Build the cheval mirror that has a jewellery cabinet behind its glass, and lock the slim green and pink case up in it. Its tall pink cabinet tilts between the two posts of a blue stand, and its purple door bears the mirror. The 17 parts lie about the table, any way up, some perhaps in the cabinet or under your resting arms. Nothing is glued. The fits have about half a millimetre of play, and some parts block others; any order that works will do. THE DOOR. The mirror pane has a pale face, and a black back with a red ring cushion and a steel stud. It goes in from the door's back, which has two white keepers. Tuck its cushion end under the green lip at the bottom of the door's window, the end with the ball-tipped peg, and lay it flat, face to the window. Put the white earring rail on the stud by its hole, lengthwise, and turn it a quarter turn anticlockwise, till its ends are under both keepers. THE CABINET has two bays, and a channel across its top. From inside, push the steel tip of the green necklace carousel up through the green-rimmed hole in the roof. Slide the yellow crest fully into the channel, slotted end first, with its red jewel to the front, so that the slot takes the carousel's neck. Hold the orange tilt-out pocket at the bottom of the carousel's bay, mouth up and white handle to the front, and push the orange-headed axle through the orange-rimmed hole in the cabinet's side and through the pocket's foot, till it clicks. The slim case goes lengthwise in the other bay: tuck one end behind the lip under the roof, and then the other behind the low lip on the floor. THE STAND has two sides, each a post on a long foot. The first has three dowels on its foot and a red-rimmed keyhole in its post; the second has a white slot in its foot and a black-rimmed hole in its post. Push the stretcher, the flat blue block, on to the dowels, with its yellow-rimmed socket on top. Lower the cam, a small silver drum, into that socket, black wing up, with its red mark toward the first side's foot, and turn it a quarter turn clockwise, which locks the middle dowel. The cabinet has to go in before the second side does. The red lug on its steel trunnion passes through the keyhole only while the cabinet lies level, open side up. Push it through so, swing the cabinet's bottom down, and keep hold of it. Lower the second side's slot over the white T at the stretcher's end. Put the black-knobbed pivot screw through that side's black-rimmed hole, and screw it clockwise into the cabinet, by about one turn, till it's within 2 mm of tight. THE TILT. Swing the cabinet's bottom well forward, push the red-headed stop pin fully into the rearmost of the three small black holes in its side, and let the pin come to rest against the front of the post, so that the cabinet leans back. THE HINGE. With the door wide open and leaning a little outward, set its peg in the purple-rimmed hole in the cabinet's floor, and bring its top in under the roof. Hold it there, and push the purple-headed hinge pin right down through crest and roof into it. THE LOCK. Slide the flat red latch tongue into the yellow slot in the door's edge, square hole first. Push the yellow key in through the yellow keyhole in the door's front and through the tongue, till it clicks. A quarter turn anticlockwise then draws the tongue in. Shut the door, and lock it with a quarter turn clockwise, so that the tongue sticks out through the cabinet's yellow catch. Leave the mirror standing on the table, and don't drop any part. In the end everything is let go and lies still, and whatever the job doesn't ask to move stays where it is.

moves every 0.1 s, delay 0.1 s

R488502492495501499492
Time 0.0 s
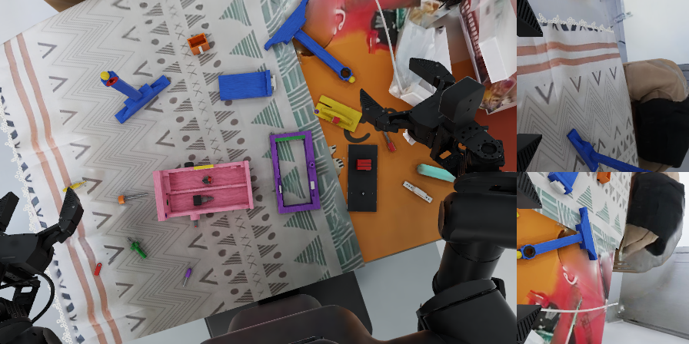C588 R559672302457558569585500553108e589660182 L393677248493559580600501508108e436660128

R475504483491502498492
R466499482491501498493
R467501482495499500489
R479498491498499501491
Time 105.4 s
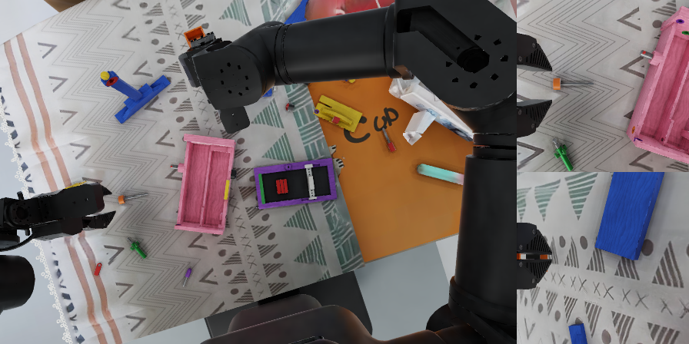C588 R468692320481586548408501462006e554589277 L418689235514599503520500402036e377612159

L494505499500500502500
L494504500
L497504498
L498502499
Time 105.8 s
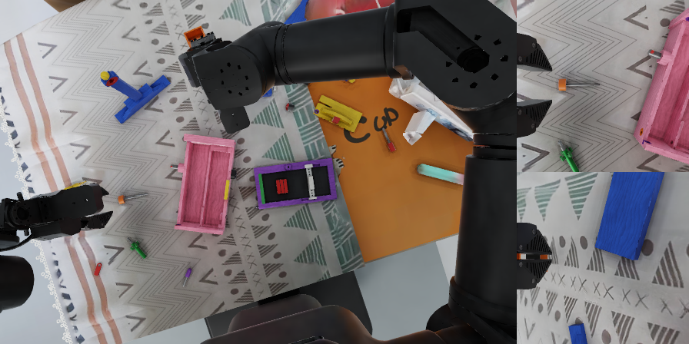C588 R468692320481586548408501462006e554589277 L416691235513599503520500402036e377612158

hold
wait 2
L502514501500499501500
L504527502500498501500
L507529498
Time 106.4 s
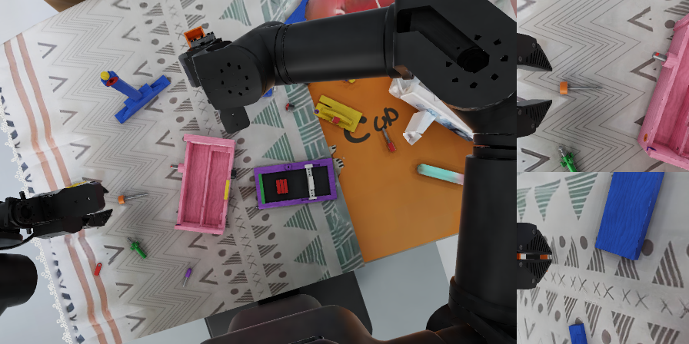C588 R468692320481586548408501462006e554589277 L416696236511599504521501402036e377615159

L504523499
L502518500
L502516499
L501509499
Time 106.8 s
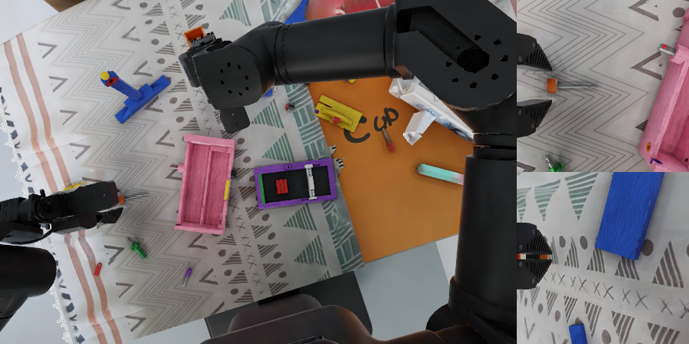C588 R468692320481586548408501462006e554589277 L417703236511599503522501402036e379620160

L501504499
L500501500500500500464
L500501500500500500464
L500501500500500500474
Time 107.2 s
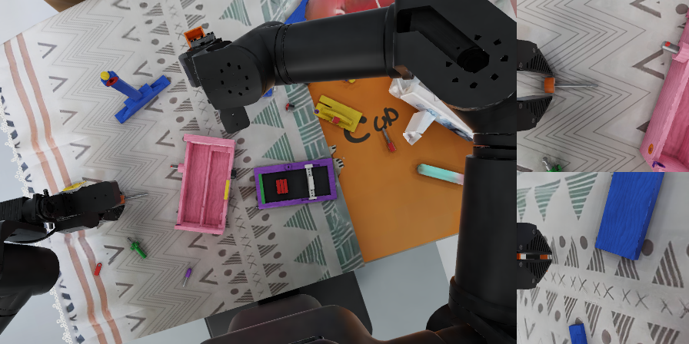C588 R468692320481586548408501462006e554589277 L417704236512599503522500402018e379621160

L500501500500500500483
L500501500500500500483
L500501500500500500483
L500492500
L500483500
L500476501
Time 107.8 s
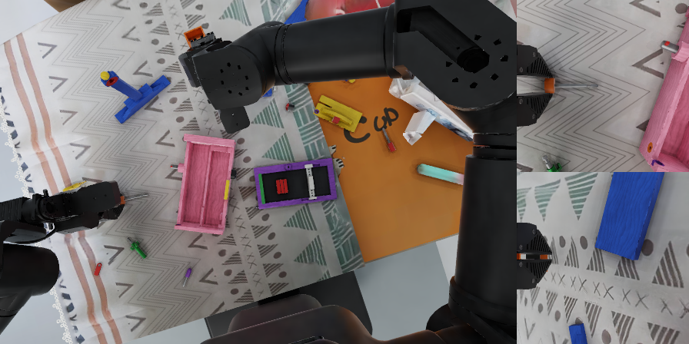C588 R468692320481586548408501462006e554589277 L418702235512599502522500402018e379620160

L500476502
L500485502
L500493502
L500497500
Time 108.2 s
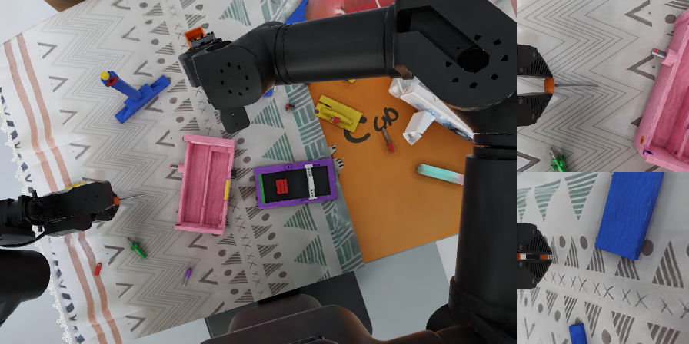C588 R468692320481586548408501462006e554589277 L418696236512599503522500402018e378617160

L500498500
L500498500
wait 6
R499485484492502499494
R498470469485504498494
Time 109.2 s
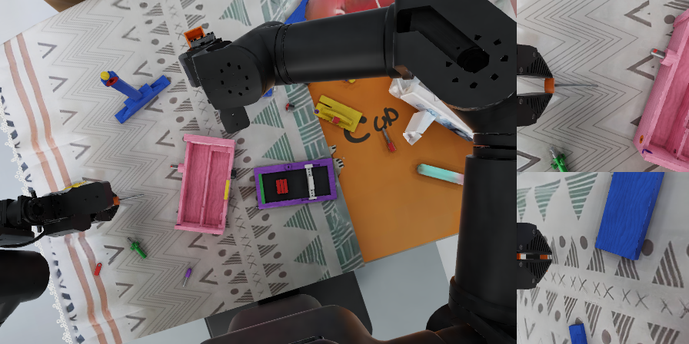C588 R470691317483589543407500463006e554587277 L418696236512599503522500402018e378617160

R493461467484505500494
R494467466483505499494
R495476467483504498494
R494480469485504499494e498504500
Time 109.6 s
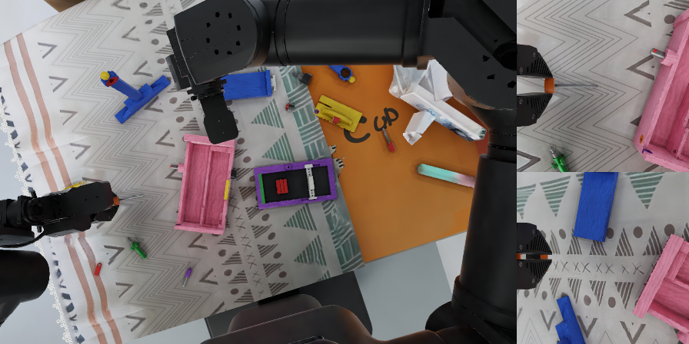C588 R468678302488597520404494471006e555583277 L418696236512599503522500402018e378617160

R495489479490502499494e500507501
R496492476489502500494
R497490469485504499494
R496492477489503499494
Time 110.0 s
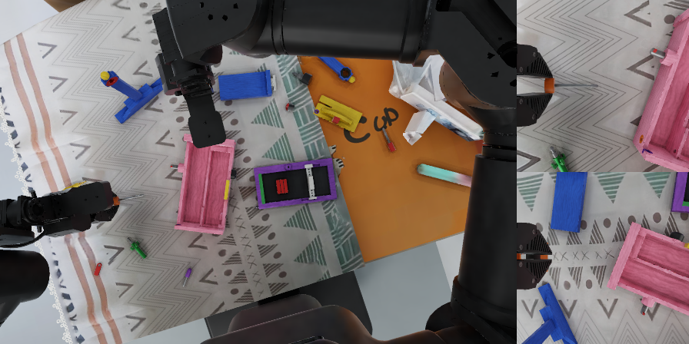C588 R467674291490600502403491477006e554584277 L418696236512599503522500402018e378617160

R496494478489503499494
R496493466485503498494
R496495477490502499494
R496496477490502499494e498514501
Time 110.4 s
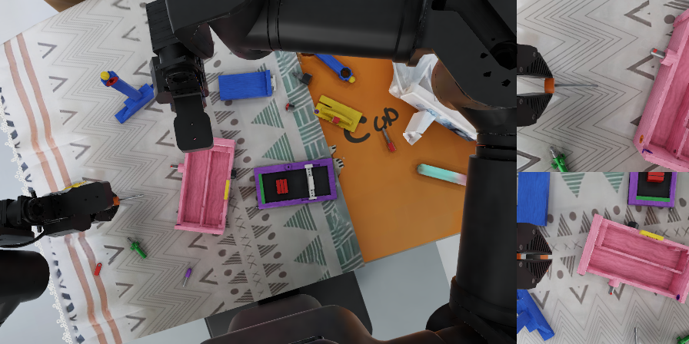C588 R466671282492599487402490483006e553586277 L418696236512599503522500402018e378617160

R497495467485504498494e499518501
R497498476489503499494
R498499478489502499494
R497498468484504498494
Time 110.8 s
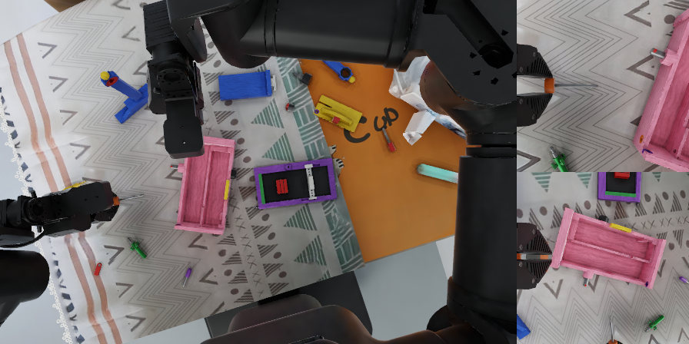C588 R465669272493595471401490489006e552591277 L418696236512599503522500402018e378617160

R496500461482504498494
R496502461482504498494
R496503461482504498494
R496505461482504497494e500528498
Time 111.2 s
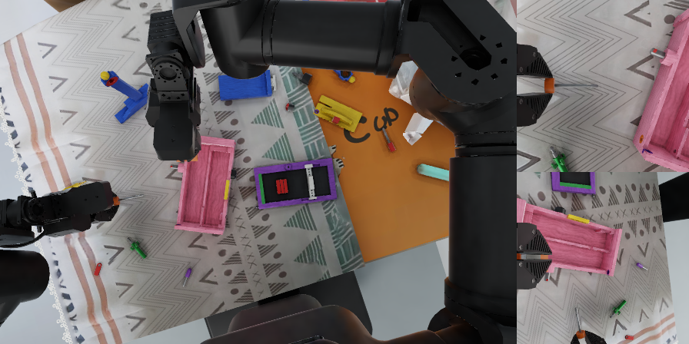C588 R464669256493585447400491498006e552597277 L418696236512599503522500402018e378617160

R498504476489502498494e500521498
R497505474488503499494
R496505468485504499494
R498507476489502499494
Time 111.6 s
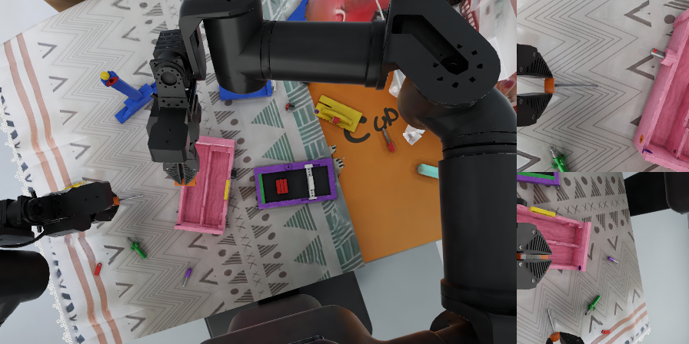C588 R463671245492573432400494505006e552605276 L418696236512599503522500402018e378617160

R499510477490502498494
R497511474488503498494
R498512474488503498494
R499512479491502499494e500524493
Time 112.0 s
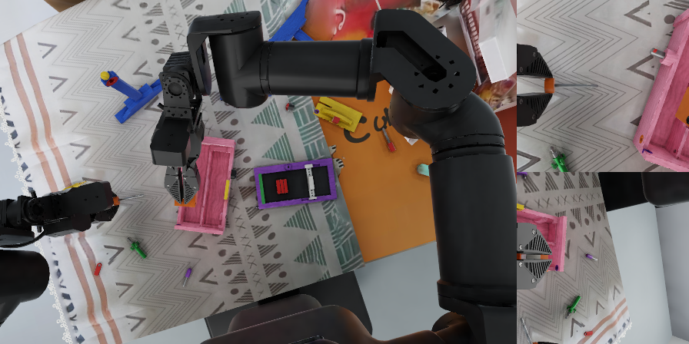C588 R462675236491563423400497510006e551612274 L418696236512599503522500402018e378617160

R498511483493501499494e500522493
R498509486493501499494
R498506489495501500494
R499504490496501500494
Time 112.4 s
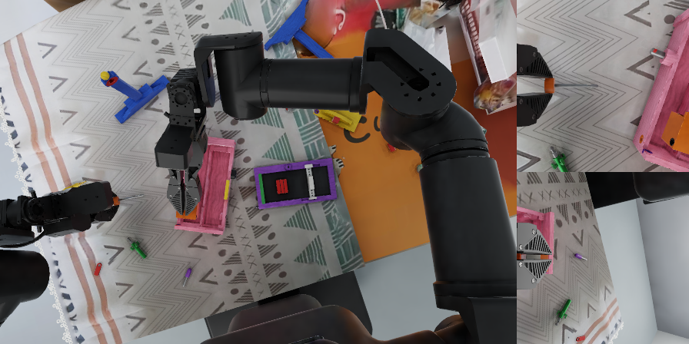C588 R462679231490556418401499511006e551619272 L418696236512599503522500402018e378617160

R498503492497501500494
R499504493497501500494
R499504492497501500494
R499504492497500500494
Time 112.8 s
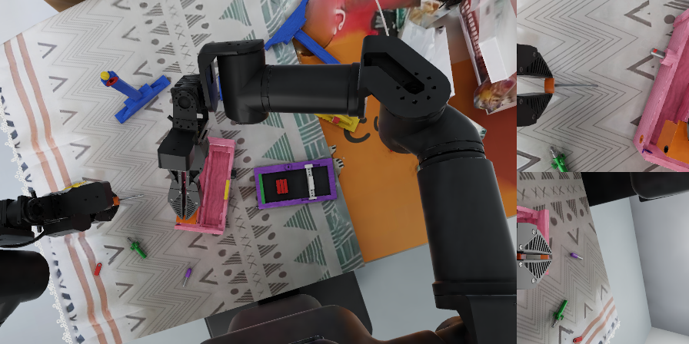C588 R462681229489553416401500513006e551621271 L418696236512599503522500402018e378617160

R499503493497500500494
R499502495
R500501497
R499500498
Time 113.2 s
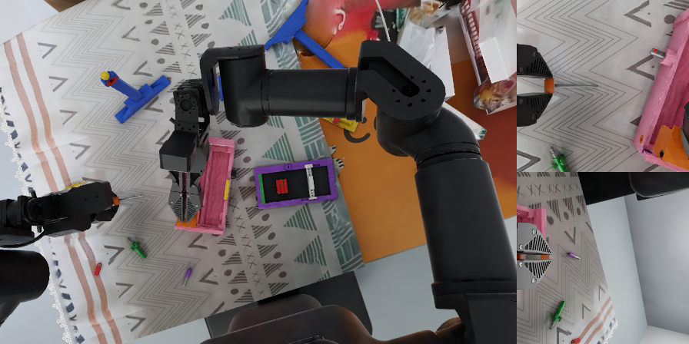C588 R462682228488551415401500514006e551623271 L418696236512599503522500402018e378617160

R499500498
R500499497
R500499497
R500499497
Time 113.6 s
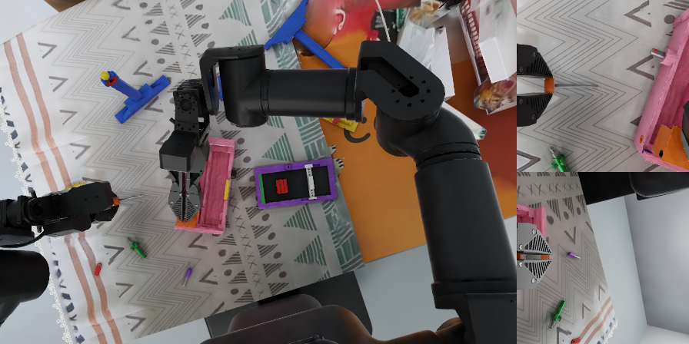C588 R462681228489551415401500513006e551623271 L418696236512599503522500402018e378617159

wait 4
L511503495500506497490
L521505489500513493490
L523507487500515493490
L517507490500512495490
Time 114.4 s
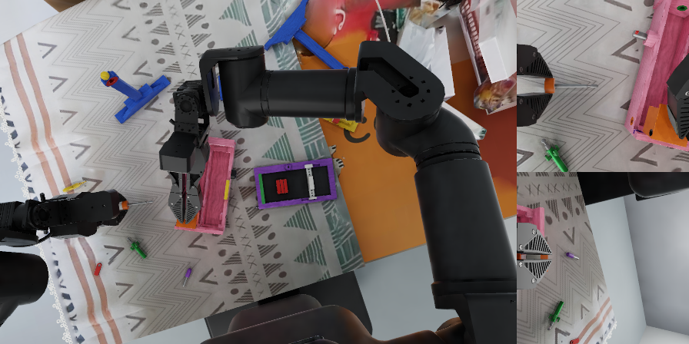C588 R462681227489551415401500513006e551623271 L425697233519598501507500400018e377616158

L515506491500509495490
L508504495500505497490
L506504495500504498490
L508504495500505497490
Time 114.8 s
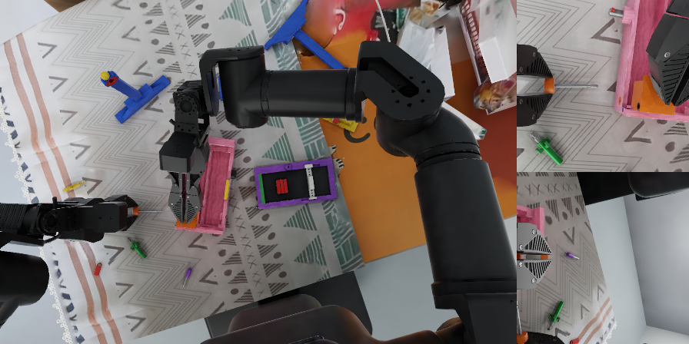C588 R462681227489551415401500513006e551623271 L429698230524597499497500400018e378616158

L508504495499505497490
L507503496500504498490
L507503496500503498490
L506503496500503498490
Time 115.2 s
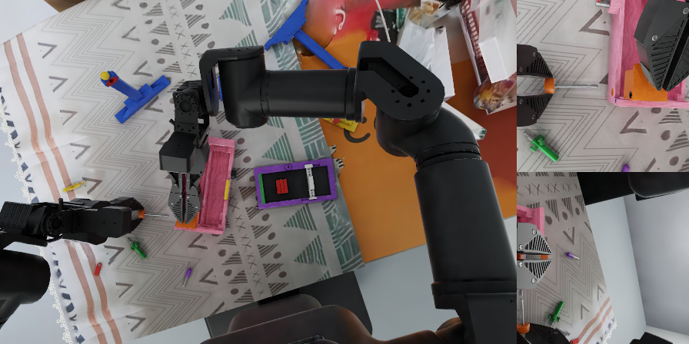C588 R462681227489551415401500513006e551623271 L432699229527596498491500400018e378617158

L506503496500504498490
L506503497500503498490
L503503498
L501502498
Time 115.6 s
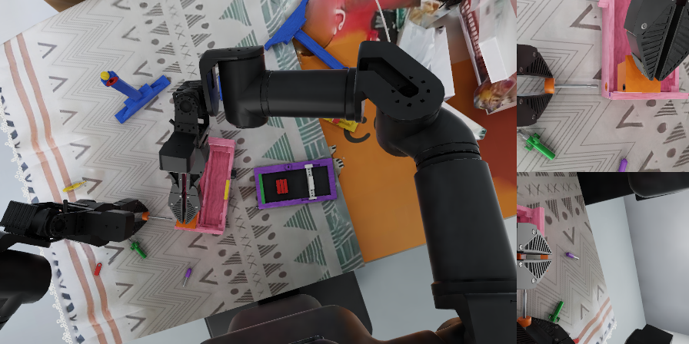C588 R462681227489551415401500513006e551623270 L433699228529596497487501401018e378617158

L501501499
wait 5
R500503500
R500506500
R501508500
R502508500
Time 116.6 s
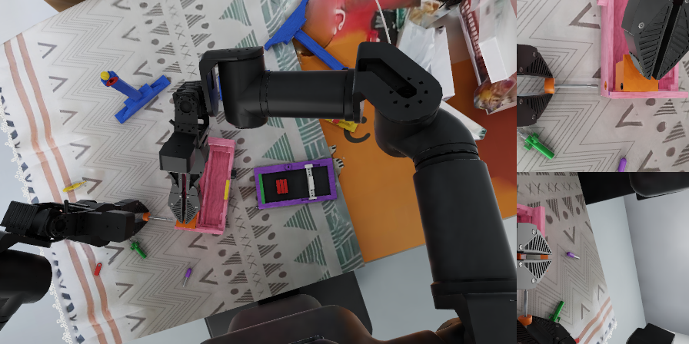C588 R462683227489551415401500513006e551624270 L434699228529596497487500401018e378617158

R501505500
R500502500
hold
hold
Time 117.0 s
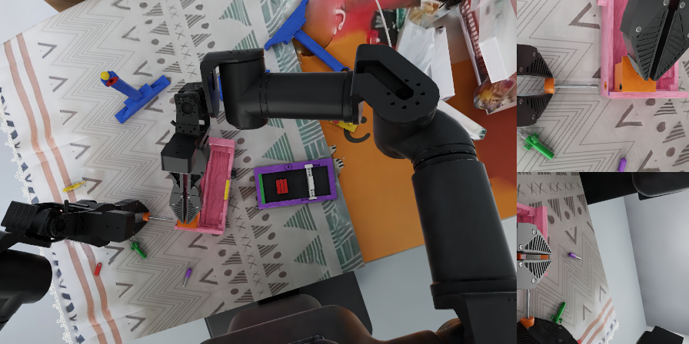C588 R462684227489551415401500513006e550624270 L434700228529596497487500401018e378617158

hold
hold
R501502501
R501502501500499501494
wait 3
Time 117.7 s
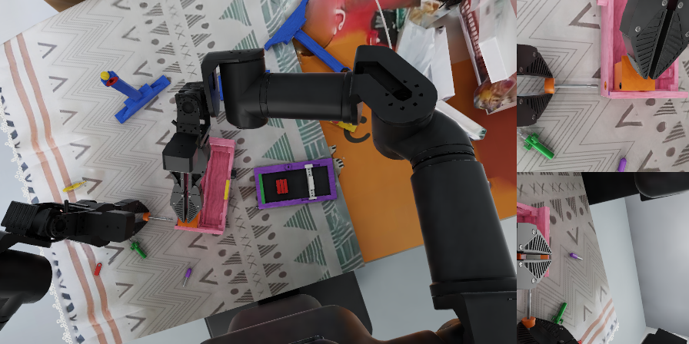C588 R462684227489551414401500513006e550625270 L434700228529596497487500401018e378617158

hold
R500502500
R500504500
R500505500
R500505500
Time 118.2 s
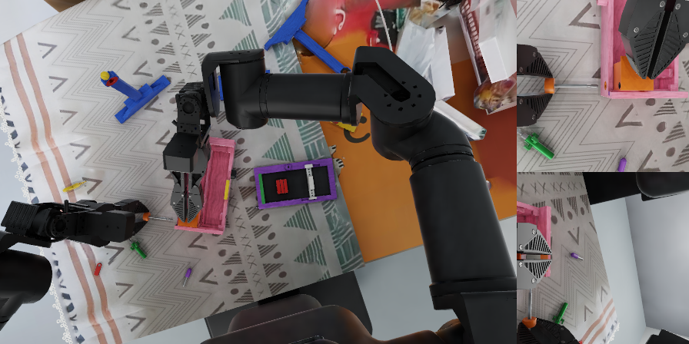C588 R462685228489551414401499512006e550625269 L434700228529596497487500401018e378617158

R500505500
R500505499
R501504499
R501502499
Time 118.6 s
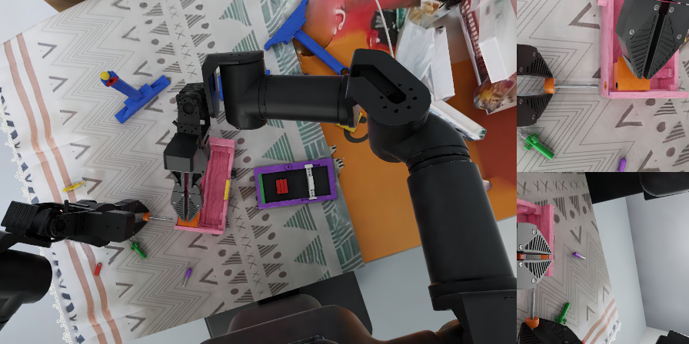C588 R462687227489551414401499512006e549626269 L434700228529596497487500401018e378617158

hold
hold
R501505500
R501510500
R501508500
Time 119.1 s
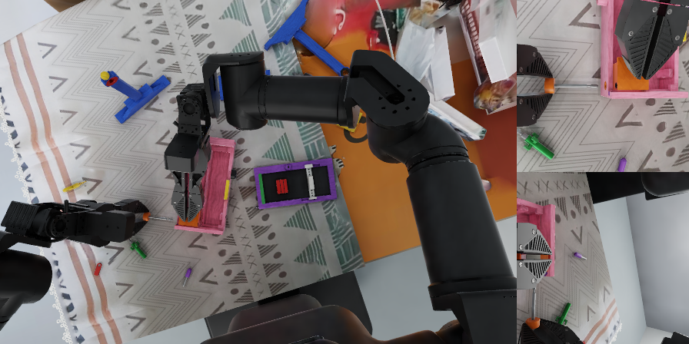C588 R462689228489551415401499513006e549627268 L434700228529596497487500401018e378617158

R500506499
R500506500
R501507499
R501507500
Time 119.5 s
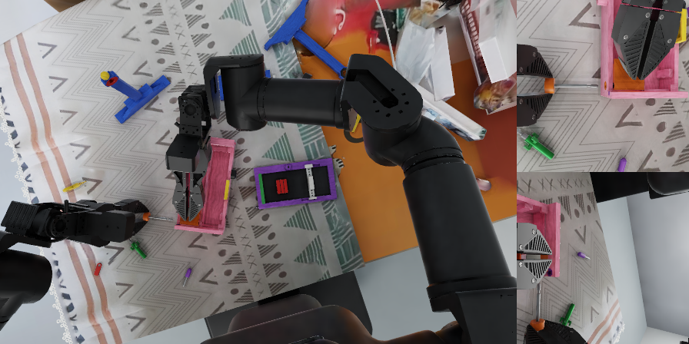C588 R462691228489551415401499513006e548629267 L434700228529596497487500401018e378617158

R500507500
R500508500
R501506499
R501502499
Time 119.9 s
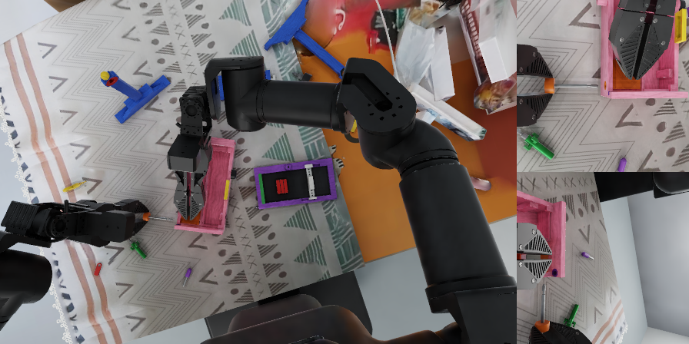C588 R462694228489551414401499512006e547630266 L434700228529596497487500401018e378617158

hold
Re503503499
Re503503499
hold
